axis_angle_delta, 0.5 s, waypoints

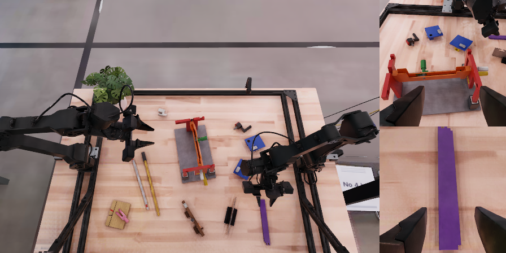R -158 -269 40, -70 1 -71, 1 100 0, 39. L 20 149 280, 6 -84 -54, -100 -7 1, 45. Camera -303 8 1029, 43 1 -90, 1 -100 -1

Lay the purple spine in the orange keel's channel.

right position: -2.8 0.0 -2.6; rotation: 0.21 -0.44 0.87 0.3; gripper: 3.9
left position: 0.0 0.0 0.0; rotation: 0.29 -0.50 -0.81 0.5; gripper: 4.5
